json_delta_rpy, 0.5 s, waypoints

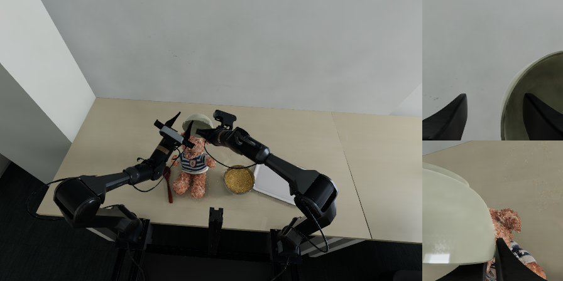R 318 20 254, 56 42 -72, 8 -89 -45, 6. L 334 120 324, 90 -40 19, -28 -84 -46, 49. Camera -195 -11 961, 57 3 -82, 7 -100 1

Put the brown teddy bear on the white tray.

{"right": {"position": {"x": 34.4, "y": -22.8, "z": 4.2}, "rotation": {"roll": -0.6, "pitch": -3.0, "yaw": 0.5}, "grip": 0.00}, "left": {"position": {"x": -29.5, "y": 3.3, "z": -24.0}, "rotation": {"roll": 5.2, "pitch": 1.9, "yaw": -1.6}}}
